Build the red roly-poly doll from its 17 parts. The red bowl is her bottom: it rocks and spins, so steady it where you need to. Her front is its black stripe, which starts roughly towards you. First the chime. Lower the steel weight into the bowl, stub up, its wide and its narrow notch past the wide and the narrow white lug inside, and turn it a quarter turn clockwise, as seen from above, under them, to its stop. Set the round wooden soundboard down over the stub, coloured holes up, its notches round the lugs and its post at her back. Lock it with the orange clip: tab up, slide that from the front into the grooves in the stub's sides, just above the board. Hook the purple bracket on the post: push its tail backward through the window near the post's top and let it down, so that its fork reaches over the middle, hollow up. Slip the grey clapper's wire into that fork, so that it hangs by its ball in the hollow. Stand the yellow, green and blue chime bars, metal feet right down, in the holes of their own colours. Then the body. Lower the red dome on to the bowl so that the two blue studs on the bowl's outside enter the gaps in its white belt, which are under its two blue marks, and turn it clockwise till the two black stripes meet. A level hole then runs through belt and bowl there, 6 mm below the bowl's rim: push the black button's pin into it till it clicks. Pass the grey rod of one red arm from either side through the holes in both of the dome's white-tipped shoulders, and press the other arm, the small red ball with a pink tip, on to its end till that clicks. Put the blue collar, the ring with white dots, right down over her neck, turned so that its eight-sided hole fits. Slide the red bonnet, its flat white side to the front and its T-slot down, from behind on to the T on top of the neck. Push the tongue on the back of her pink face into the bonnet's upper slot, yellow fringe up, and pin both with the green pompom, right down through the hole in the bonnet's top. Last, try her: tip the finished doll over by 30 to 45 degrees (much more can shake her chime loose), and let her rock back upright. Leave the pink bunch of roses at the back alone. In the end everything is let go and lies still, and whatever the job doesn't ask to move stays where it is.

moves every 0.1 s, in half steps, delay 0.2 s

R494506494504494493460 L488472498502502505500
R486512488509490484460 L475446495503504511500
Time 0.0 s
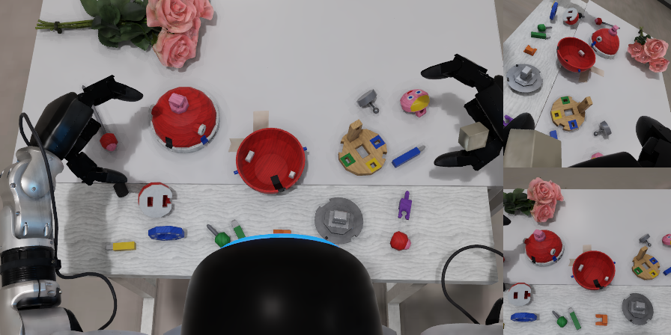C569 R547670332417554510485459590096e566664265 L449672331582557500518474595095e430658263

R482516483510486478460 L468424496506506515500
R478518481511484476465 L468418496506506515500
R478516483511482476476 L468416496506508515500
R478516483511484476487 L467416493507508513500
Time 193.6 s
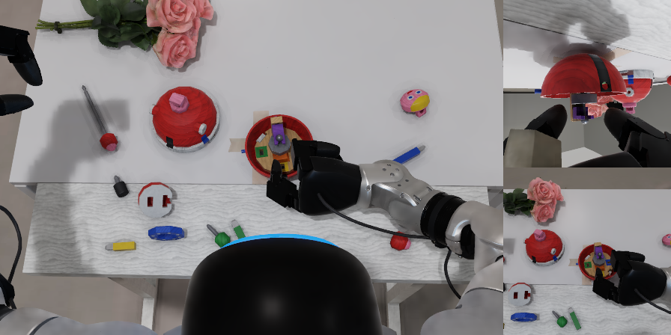C569 R501693329455548575413496451037e559656286 L431632327560580496538475589013e420636269

R504492497478512515500 L504568468498486515512
R504488500474514518500 L505562471501482519509
R507488499474512518500 L506558473502480522507
R507488499475512516500 L504560472500480521506
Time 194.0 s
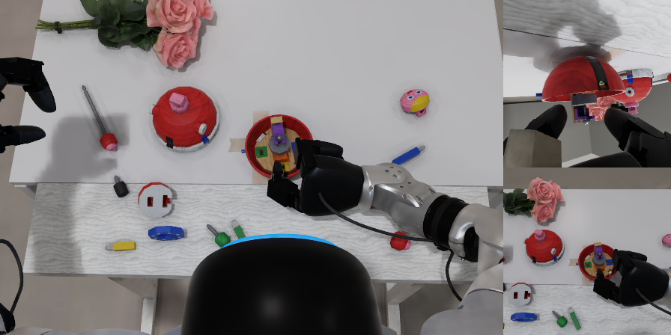C569 R502692328456552573411488455037e560656285 L431644323556583496534482592020e419641262

R509486500477512517500 L501562473500480521505
R512484500477512517500 L499564472499478522505
R513484501476512519500 L499566472498478524505
R516484500476512519500 L499568472498480524505
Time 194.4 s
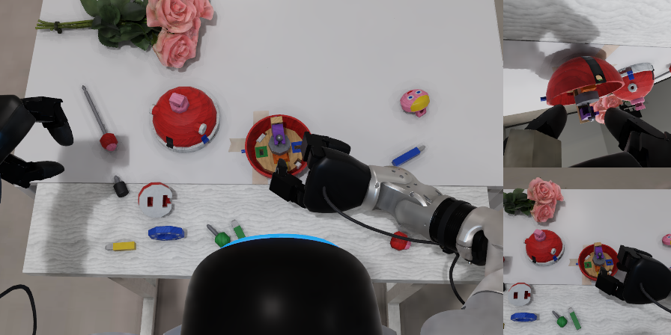C569 R503691327456558569410476463037e562656284 L432654318548587499527487596022e420646253

R518482501476512519500 L502574471497480521500
R521480500477512517500 L503576470497482521500
R522478501477512517500 L503578470495482520500
R525478500476512519500 L500578470495484520500
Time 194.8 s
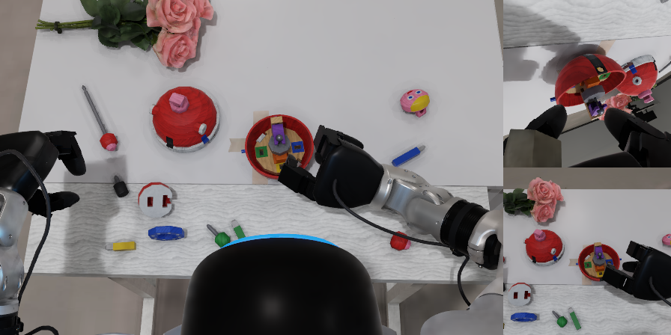C569 R507689327455564563411462475037e565655282 L433668312536593502515492599022e423651244

R527478501476510519500 L500578470495482520500
R536474502472512521500 L502552480497490514500
R543468501468514524500 L501524489497496510500
R549464502465516526500 L500506496
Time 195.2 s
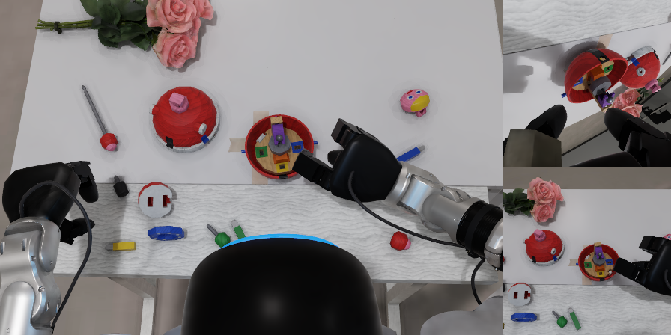C569 R512686327454568556413452487037e569652279 L434681307527596503505496600023e427654239

R550462501464516528500 L500504496
R552462501464518528500 L500504496
R554460502467518527500 L500502496
R555460503467518527500 L500502496
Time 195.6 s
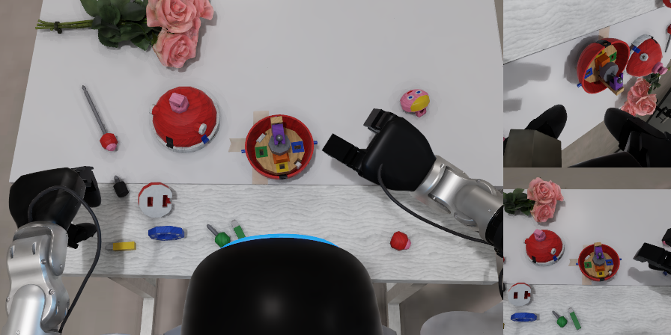C569 R521682327450573547420441507037e573647276 L434683307524597502505496600023e428655238

R557462504467516527500
R559462505465518526500
R561462506465518526500
R558460507467518527500
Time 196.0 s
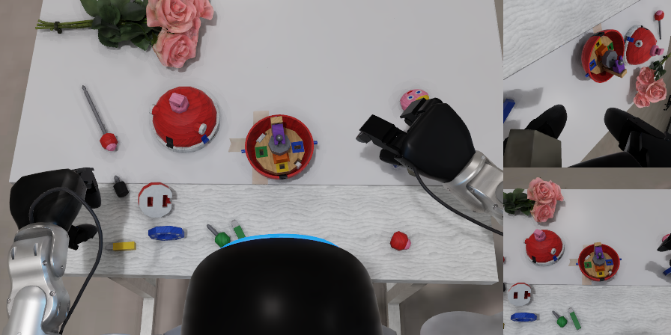C569 R530676326444574536430434527037e577642273 L434683306523597502505497600023e428655238

R557462509468518528500
R557462509469520526500
R557462509469520526500
R555464508468520525500
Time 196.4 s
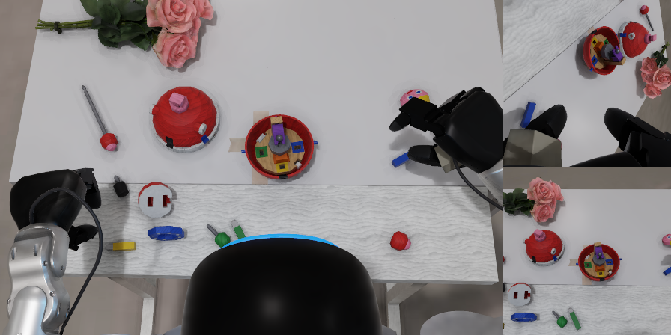C569 R540672326437573526443433548037e579638270 L434683306524597502505497600023e428655238

R553466507468520525500
R553466507468520525500
R551466508469520526500
R537474507481516517500
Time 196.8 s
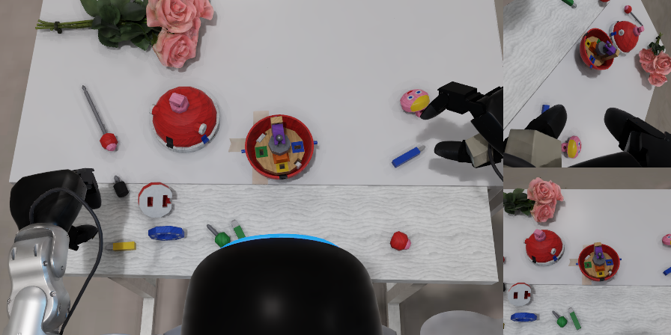C569 R548667327430569518457439567037e580635269 L434683306524597502505497600023e428655238

R535476508484514516500
R533478507483514514500
R537478507482514515500
R528482507490512510500
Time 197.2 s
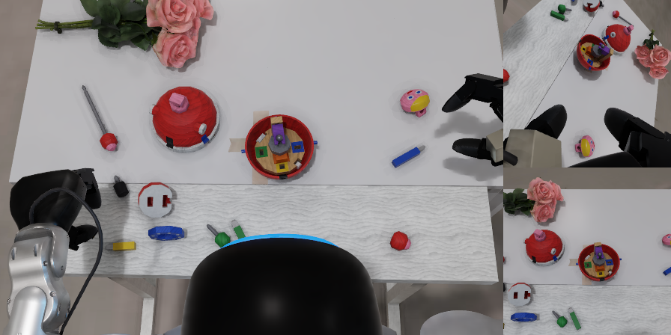C569 R553664327424564513468447578037e580633268 L434683306524597502505497600023e428655238

R526484507491510509500
R524484506492510507500
R527482506491512509500
R528482507491512509500
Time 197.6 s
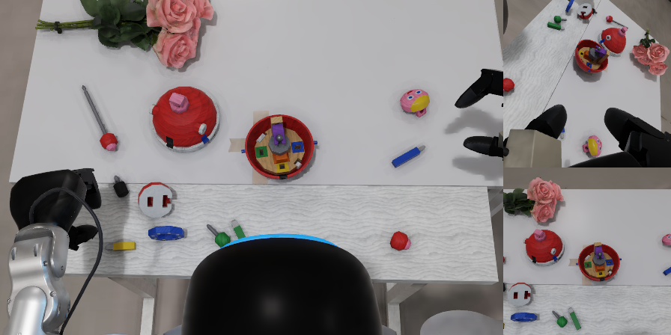C569 R556663327421560510475452584037e580632267 L434683306524597502505497600023e428655238

R527482506491512509500
R522484505494510506500
R520488505498508503500
R513490505
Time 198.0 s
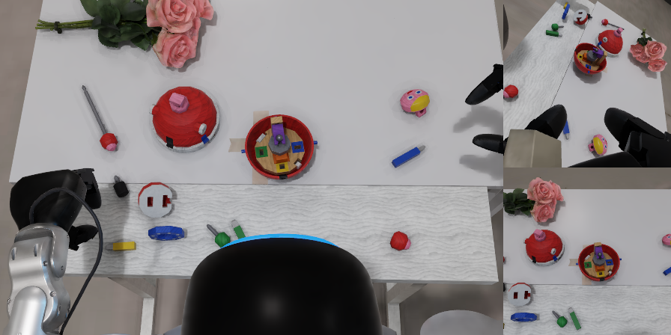C569 R559661327418557509480458589037e581632267 L434683306524597502505497600023e428655238

R511490504
R509490505
R509490505
R509492505
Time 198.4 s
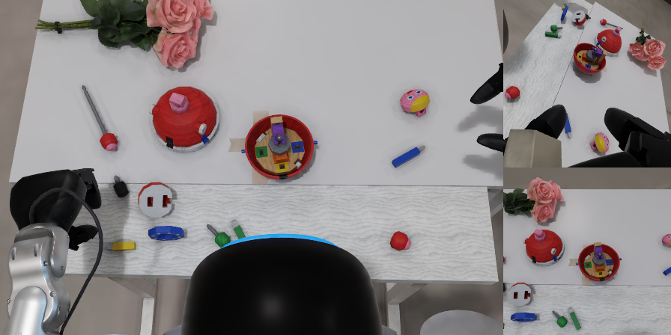C569 R560661327418556509482459589037e581631266 L434683306524597502505497600023e428655238

R507494504
R503496502
hold
hold
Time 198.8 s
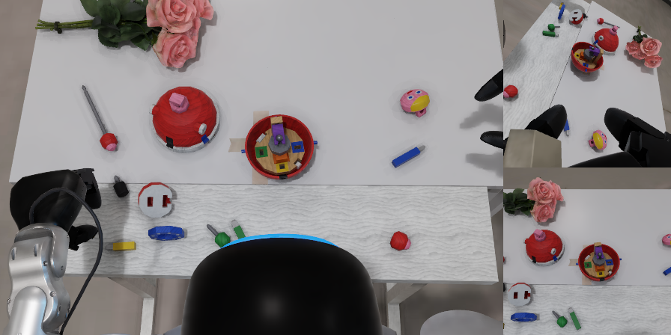C569 R561660328418556511483458589037e581631266 L434683306524597502505497600023e429655237

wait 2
L500528491500496504500
L503556483498490508500
L502576476496488511500
L500552484497492510500
L501546487498496508500
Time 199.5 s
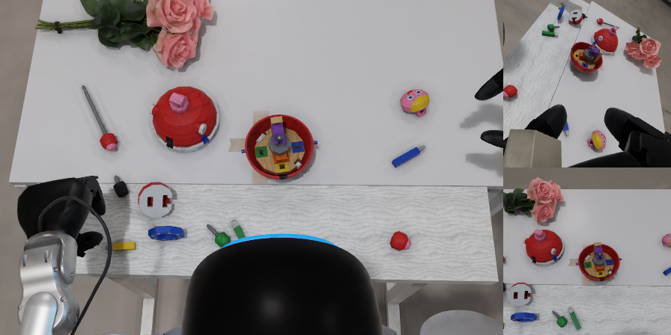C569 R560660328418556511483458589037e581631266 L434689305522598502501497600023e430657236

L500544491499496506500
L502550488497494505500
L502534492497496505500
L502528497
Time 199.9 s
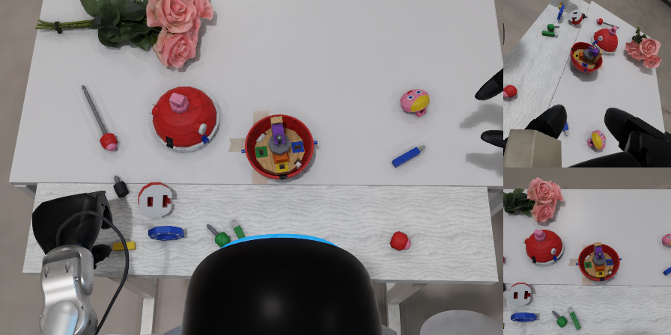C569 R561660328418556511483458589037e581631266 L435697302518598502497498600023e434659235

L503524499500498504500
L504526497
L504522497
L501516498
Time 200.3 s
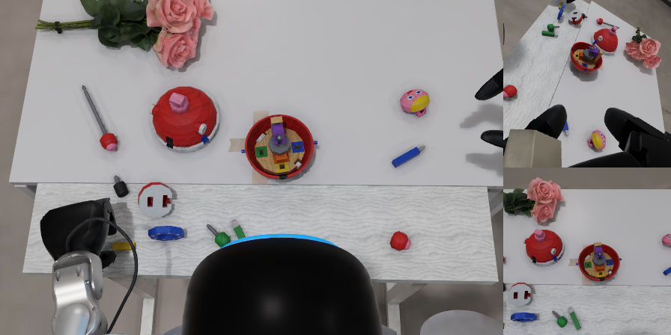C569 R561660328418556511483458589037e581631266 L435702302515599502495499600023e436661235

L503514499499500502500
L504516500
L506518501499498502500
L503514499
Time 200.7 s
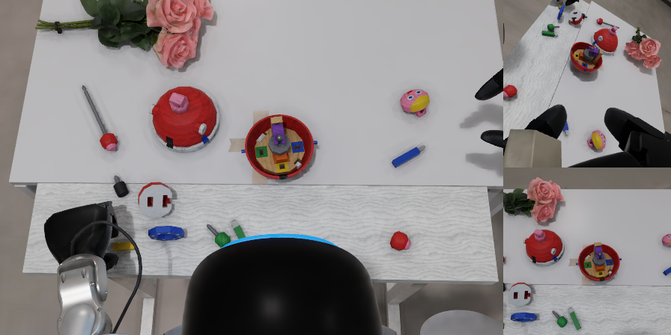C569 R561660328418556511483458589037e581631266 L435705301514599502495499600023e437662235

L503508499
L503504499
L503504499
hold
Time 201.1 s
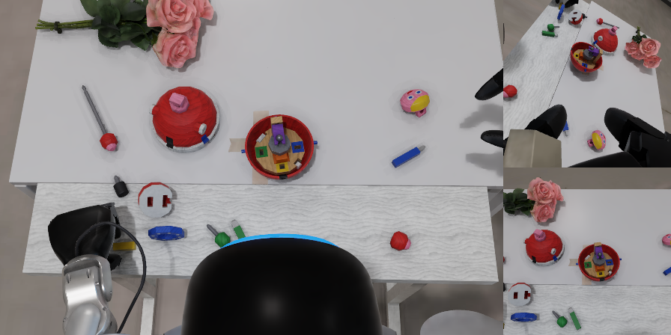C569 R561660328418556511483458589037e581631266 L435707301514599502493499600023e437662235

hold
hold
hold
hold
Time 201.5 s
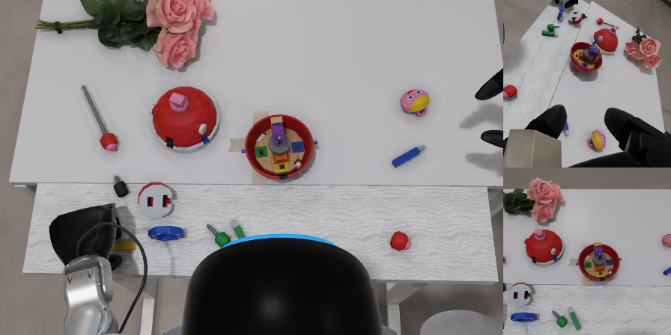C569 R561660328418556511483458589037e581631266 L435707301514599502494499600023e438663236

hold
L500500500500500500488
L500502500500500500488
L500504500500500500480
L500504500500500500484
L500504500500502500492
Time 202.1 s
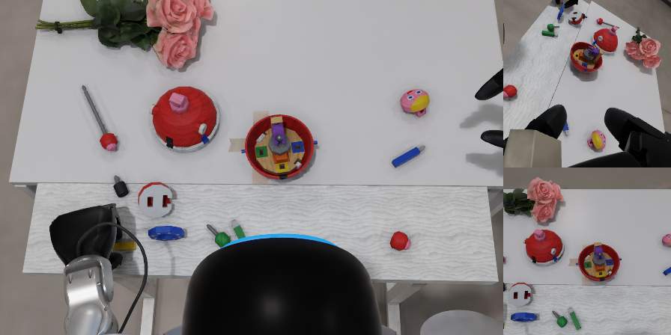C569 R561660328418556511483458589037e581631266 L435707301514599502493499600014e438663236

L500502500500502500495
L501502498497500501495
L499502497497500501495
hold
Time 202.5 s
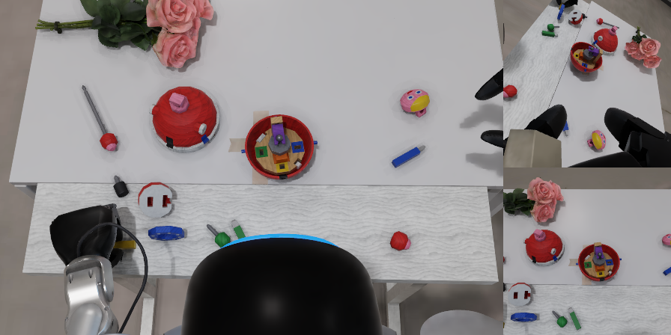C569 R561660328418556511483458589037e581631266 L435707302513599503494498600009e438663236

hold
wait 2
L503482499
L506460501
L530432517499504490495
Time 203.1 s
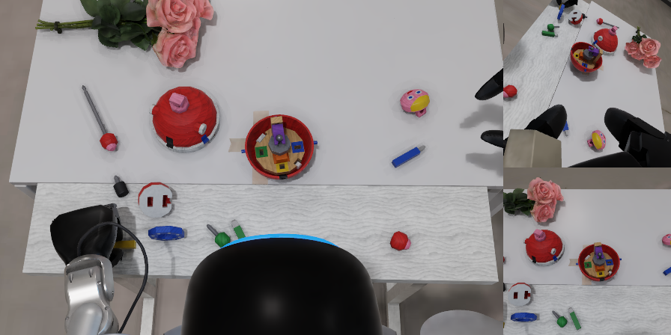C569 R561660328418556511483458589037e581631266 L435707301513599501494499600009e437663236

L549412532497510480495
L570410543493514471495
L586416548490518465495
L583434544490516465495
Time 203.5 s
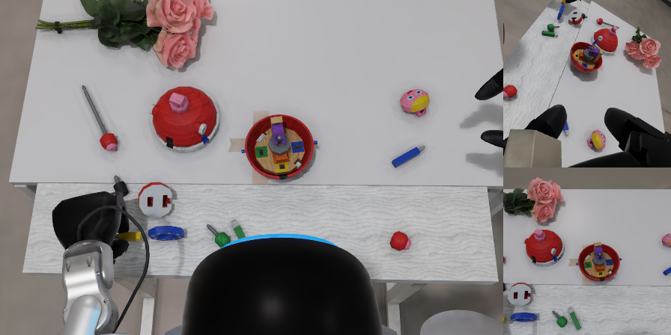C569 R561660328418556511483458589037e581631266 L441697304520598496499504600009e436662238

L575450533490516469495
L567460528491512472495
L569460529491514472495
L569460532491514472495
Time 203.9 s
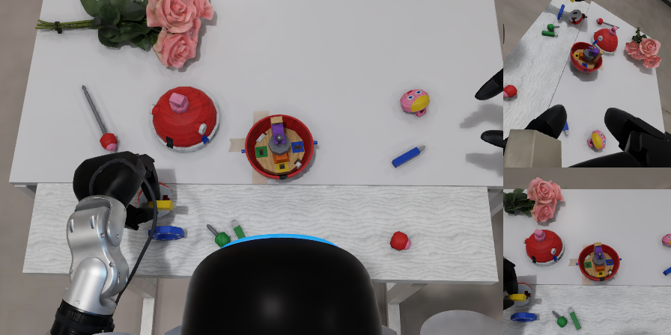C569 R561660328418556511483458589037e581631266 L455686312537592488509509599009e435664250

L564464529490514474495
L566466530490514474495
L567466533489514471495
L561470530490512474495
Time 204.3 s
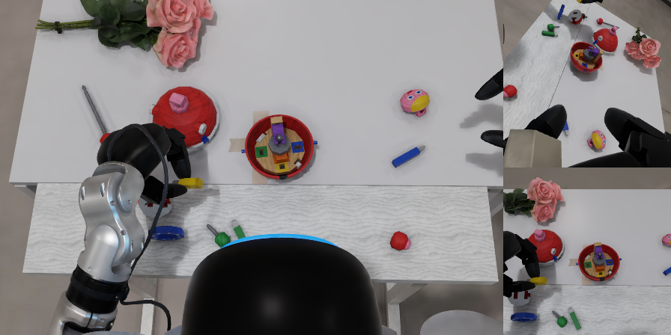C569 R561660328418556511483458589037e581631266 L466679317549585479519513597009e438665262

L561470530490512474495
L565466532491514472495
L559468530491514475495
L560468529490514474495
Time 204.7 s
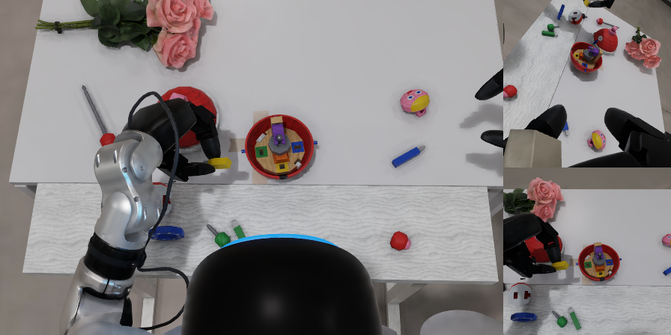C569 R561660328418556511483458589037e581631266 L477674322560574470529515595009e443665271

L560466531492516473495
L560466531494516474495
L551470528496512479495
L544472524496508482495
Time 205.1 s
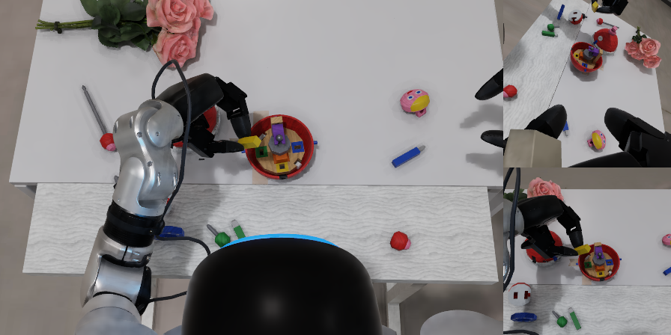C569 R561660328418556511483458589037e581631266 L487670327567563460539517591009e449663279

L539472520499506486495
L531474518501506487495
L528476516501506489495
L524476514503506490495
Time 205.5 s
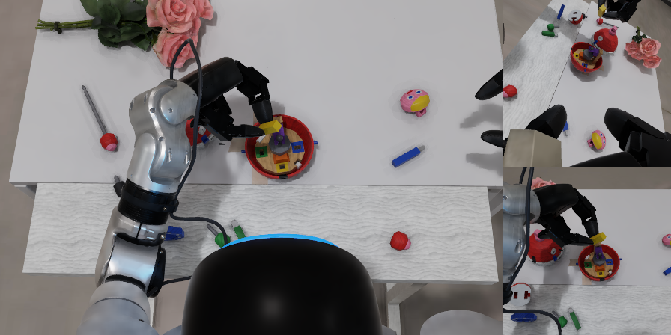C569 R561660328418556511483458589037e581631266 L493667330570555454544517588009e453661284

L523476513502504492495
L523476513504504493495
L523476513505504491495
L522478510505504491495
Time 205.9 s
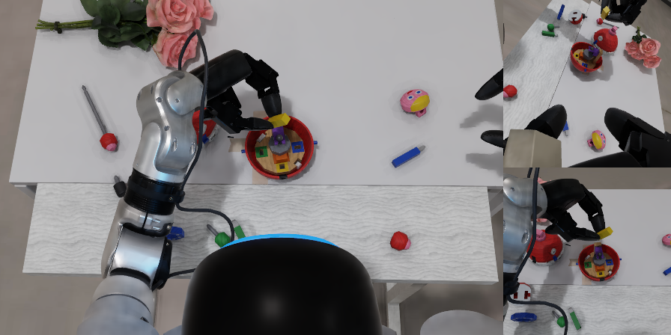C569 R561660328418556511483458589037e581631266 L496666332571552452546517587009e455659286

L518478508504504493495
L512480507505504496495
L510480506505502496495
L510482503506502497495
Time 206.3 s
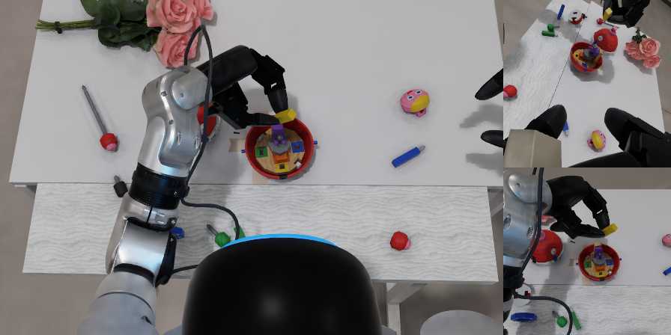C569 R561660328418556511483458589037e581631266 L498666333572550451547517586009e457658287

L509480505506502497495
L509480505506502497495
L507486504505502496495
L503492502
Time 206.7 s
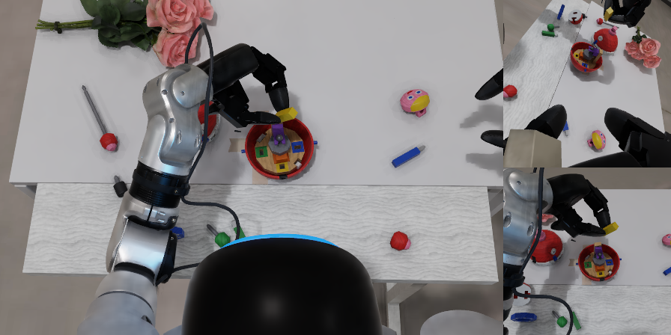C569 R561660328418556511483458589037e581631266 L498665333572550451548516586009e457658288

L503494502
L503496499
hold
hold
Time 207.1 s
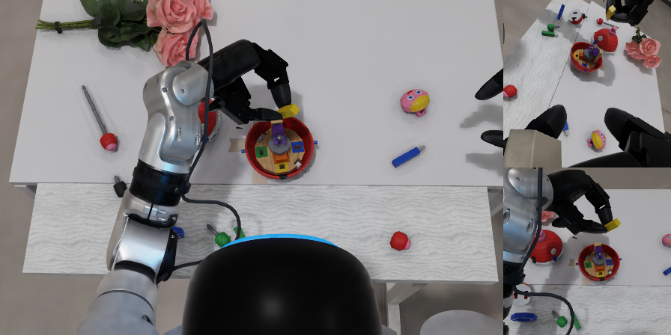C569 R561660328418556511483458589038e581631266 L499663334572549451549514586009e457658288

hold
hold
R470494500508494493488
R442488502515488485488
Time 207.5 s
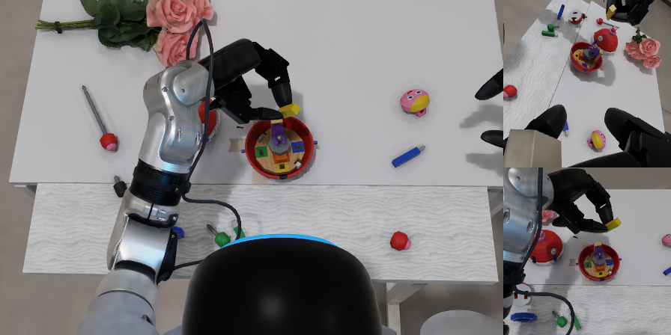C569 R561660328418556511483458589038e581631266 L499663334572549452549513586009e457658288

R433486501516486484492
R426486502518486485495
R424484501519486483500
R418484500519484483500
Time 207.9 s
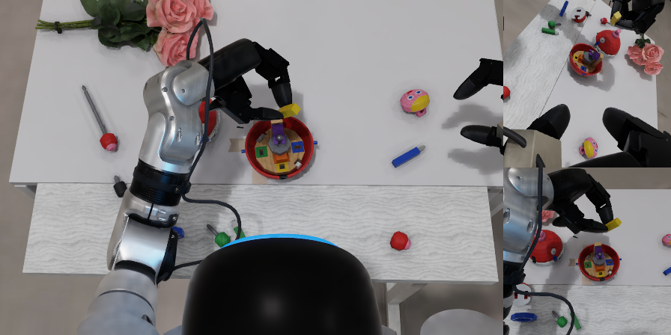C569 R553658328422561512476453585031e581629266 L499663334572549452549513586009e457658288

R417484502519486483500
R414484502518486485500
R412484501518486485500
R412484501518486485500
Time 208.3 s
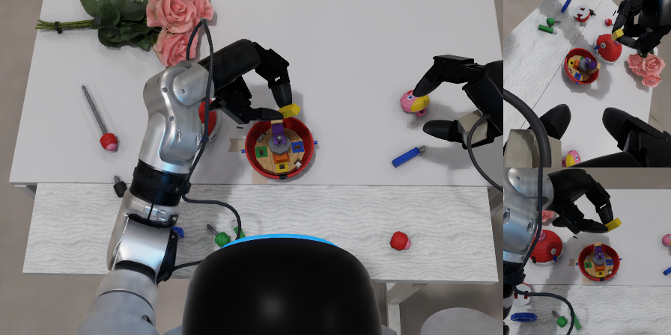C569 R540656329427567513465447577031e580628267 L499663334572549451549513586009e457658288

R412486501518486485500
R412486501518486485500
R443490500513490489500
R451492502513492489500
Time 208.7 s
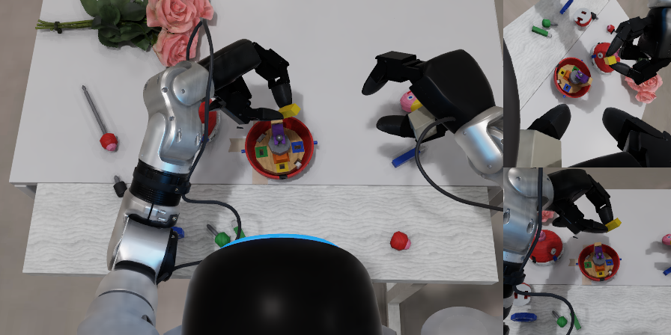C569 R525654329431572513455444569031e579630272 L499663334572549451549513586009e457658288

R452494503516490488500
R444494501516488488500
R454496500513490489500
R462498499512492491500
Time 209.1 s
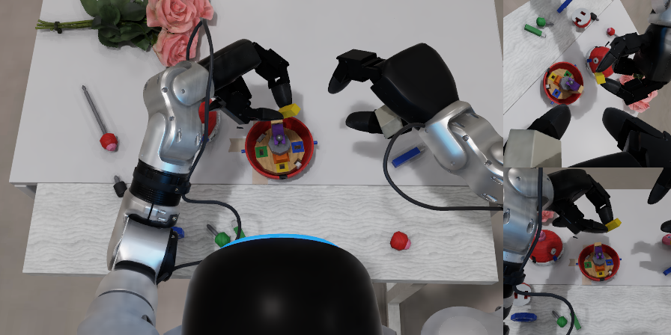C569 R516653330435575515448442563031e577631278 L499663334572549451549513586009e457658288

R476498498508494493500
R480500498509492491500
R480502498511490492500
R476504498512488491500
